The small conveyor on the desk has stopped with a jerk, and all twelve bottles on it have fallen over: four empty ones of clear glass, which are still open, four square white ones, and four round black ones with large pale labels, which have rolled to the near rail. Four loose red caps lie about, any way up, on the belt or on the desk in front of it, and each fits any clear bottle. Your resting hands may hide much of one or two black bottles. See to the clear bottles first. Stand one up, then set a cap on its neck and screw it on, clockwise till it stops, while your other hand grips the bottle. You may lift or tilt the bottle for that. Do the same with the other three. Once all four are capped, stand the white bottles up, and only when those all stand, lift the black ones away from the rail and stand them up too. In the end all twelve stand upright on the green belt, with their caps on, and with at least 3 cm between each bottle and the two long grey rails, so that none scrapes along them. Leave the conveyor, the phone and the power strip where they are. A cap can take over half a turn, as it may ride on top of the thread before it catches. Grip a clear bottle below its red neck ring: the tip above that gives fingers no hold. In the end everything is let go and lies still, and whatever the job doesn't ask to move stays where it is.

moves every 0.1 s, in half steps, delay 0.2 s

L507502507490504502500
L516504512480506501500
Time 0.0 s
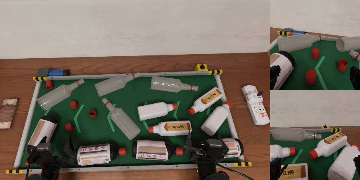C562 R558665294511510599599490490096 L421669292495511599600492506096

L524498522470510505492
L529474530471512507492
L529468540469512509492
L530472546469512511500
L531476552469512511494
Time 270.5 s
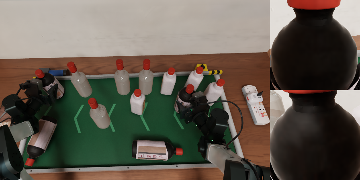C562 R549677334467530590593496536075 L397677357529518594596501471075

R484510499496494503490 L505504503
R484510499496494503490 L504504501
R484510499494496503490 L502504502
R483510497494496503490 L502502502
R484510499496496503490
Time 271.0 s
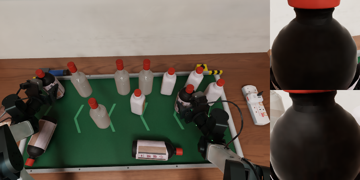C562 R549677334467530590593496536075 L397677357530517594595501470075

R484510499496496503490
R483510497494494503490
R485510496494496503490
R485510496494496503490
R485510496496496503490
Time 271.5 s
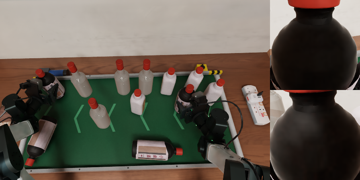C562 R549677334467530590593495536075 L397677357530517594595500470075

R485510496494496503490
R485510496494496503490
R485510496494496503490
R494506499494496503490
R504502499494496503490
R504500501496496503521 L502502498500500500521
R502500500496496503521 L502502498500500500521
R500500498498496502518 L502502498500500500518
R502482502 L484504499501494504500
R505478503506498499500 L481504497501492506500
R505478503506500499500 L484504499501494506500
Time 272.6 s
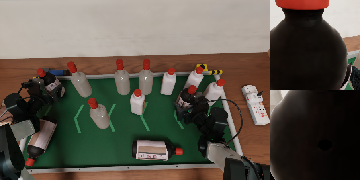C562 R549680334465535587593499537095 L400677357533517593594498467095

R513462484506500499500 L478488477499494504500
R522446462506500499500 L473474458499494504500
R527428445510500498500 L467456437501494504500
R526430435508500499500 L472428430507498507500
R521442434 L480424430510500509500
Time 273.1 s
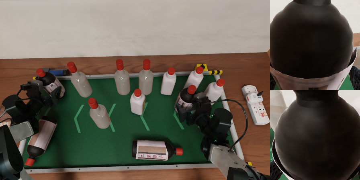C562 R551676330465535587593500537095 L397679354531521593595495469095

R516450439498504502500 L487442421500502510500
R511458443491510508500 L491462412489502510500
R510462450489514510500 L491464412490502514500
R510464464488518512500 L495466412489502520500
R510466474484524515500 L497478409484500523500
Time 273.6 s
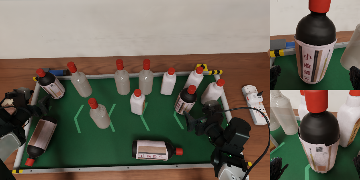C562 R555667317467539586594505534095 L392671339529527592596491472095

R512466486486526512500 L499484421488502524500
R513468492486528512500 L495486424486502527500
R509472490484530513500 L494498418480500524500
R507476493484528513500 L490494429484500525500
R509476492484530513500 L485486432485500531500
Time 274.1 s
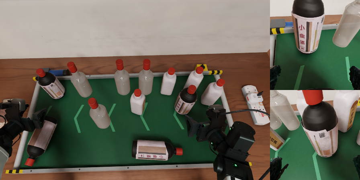C562 R555665310473549583596518521095 L393671321528545584596488474095

R509478492482532513500 L484488426481500530500
R507480493484530513500 L479482437485502531500
R507478493484532513500 L474476440485502533500
R506480489482534513500 L476482431481502532500
R507478493486530511500 L476482443485502529500
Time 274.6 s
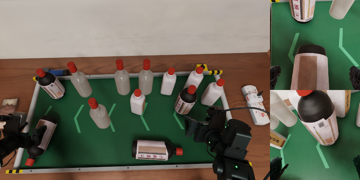C562 R553665307478560577596529504095 L395675305526563573597487477095

R507478493484534513500 L475480447487504529500
R504482489480538515500 L479482445484504525500
R502486486474540516500 L479482461490504524500
R502488486472544517500 L479478483500504522500
R502490486472546517500 L483478495503504518500
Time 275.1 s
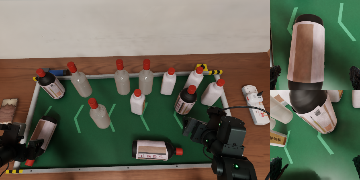C562 R552665303483571568592537484095 L394676292522576561597489479095

R500490486472546517500 L487478496504502513500
R500490486472548517500 L488478498504500512500
R496490487472548517500 L488476500506500511500
R494490487474548516500 L492480501506500509500
R492490487474548516500 L496490501
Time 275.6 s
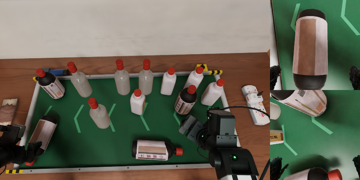C562 R549666298487585551581539455095 L392675290519578560597494477095

R489492486474546514500 L498496500
R488492486474546514500
R486494486472546515500
R482494487472546515500
R478494488472546515500
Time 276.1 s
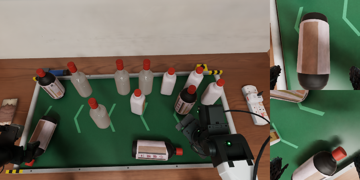C562 R545667293487594532563533429095 L392673290516578561597498477095

R476494488472544515500
R472496489472544515500
R467498487470544517500
R463500488470544517500
R462502488470542517500
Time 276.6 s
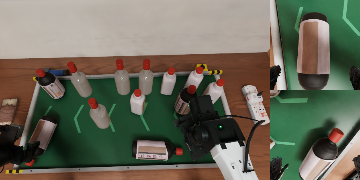C562 R541668290485598514540518410095 L392673290516578561597498477095

R460504490468542517500
R460506490468542515500
R469502497478532512500
R471502499481528509500
R474502500483524507500
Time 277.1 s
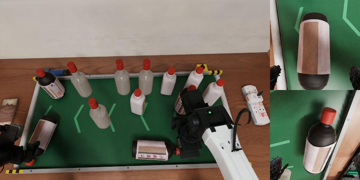C562 R535671287477597496516500401095 L392673290516577561597498477095

R473506498483522507500
R477504498485520507500
R480504499487518504500
R482504501487516504500
R482506503487516504500
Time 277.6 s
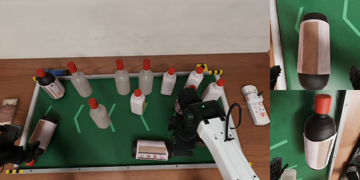C562 R531673287471595489503490401095 L392673290516577561597498477095

R484504503488514504500
R488500502492510503500
R492496501496508501500
R494494503
R496496503
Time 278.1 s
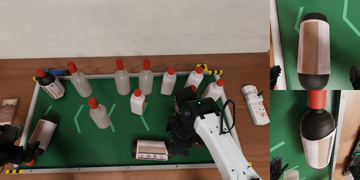C562 R529675287467593485497483402095 L392673290516577561597498477095

R496496503
R496498501
hold
hold
hold
